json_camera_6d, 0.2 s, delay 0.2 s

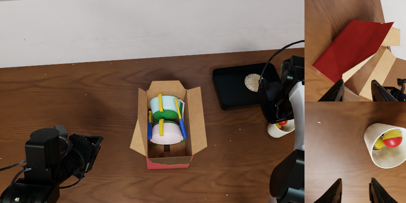R 398 57 802, 17 45 88, 97 -25 -6, 28. L -147 112 664, 42 -27 87, 35 -84 -43, 27. Camera 896, -1 -47 -88
{"right": {"position": [0.398, 0.057, 0.802], "rotation": [-0.194, -0.858, 0.475, 0.966, -0.252, -0.061], "gripper": 0.028}, "left": {"position": [-0.147, 0.112, 0.664], "rotation": [-0.838, -0.480, 0.261, 0.346, -0.836, -0.426], "gripper": 0.027}}

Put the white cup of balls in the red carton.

{"right": {"position": [0.418, 0.052, 0.821], "rotation": [-0.217, -0.864, 0.453, 0.968, -0.249, -0.010], "gripper": 0.028}, "left": {"position": [-0.147, 0.112, 0.664], "rotation": [-0.838, -0.480, 0.261, 0.346, -0.836, -0.426], "gripper": 0.028}}
